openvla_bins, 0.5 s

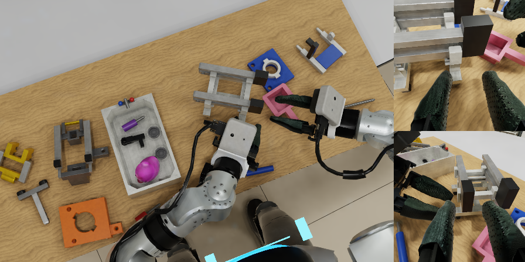R 145 -38 865, -93 -20 32, 29 -93 25, 27. L 90 -7 901, 31 -66 69, 94 34 -9, 30. Camera 951, 0 -26 -97

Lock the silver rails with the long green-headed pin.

147 118 141 137 151 90 95 128 128 128 128 127 127 104
